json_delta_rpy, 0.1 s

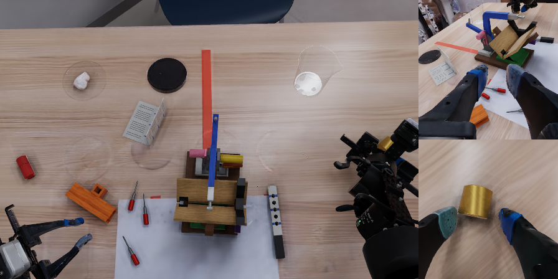R 372 -349 16, 52 -46 -72, -67 -74 -1, 43. L 221 190 152, 48 -87 -11, -88 -46 -14, 19. Camera 125 2 814, 33 -1 -94, -3 -100 0

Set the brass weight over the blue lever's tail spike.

{"right": {"position": {"x": 0.4, "y": 0.6, "z": 0.1}, "rotation": {"roll": 0.1, "pitch": 0.1, "yaw": -0.2}, "grip": 0.18}, "left": {"grip": 0.20}}
